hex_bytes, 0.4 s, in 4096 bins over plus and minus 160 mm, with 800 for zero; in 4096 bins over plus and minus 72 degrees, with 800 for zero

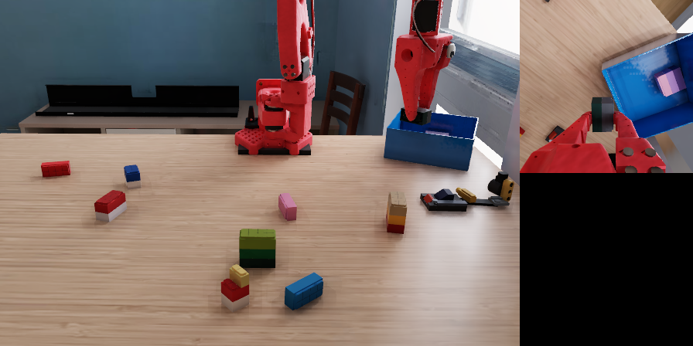R 197 167 592, 2 100 -1, 74 -1 67, 19. Camera 245, 0 40 92, 100 0 0

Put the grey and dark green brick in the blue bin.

92E9F195C7EE7F65A2E07
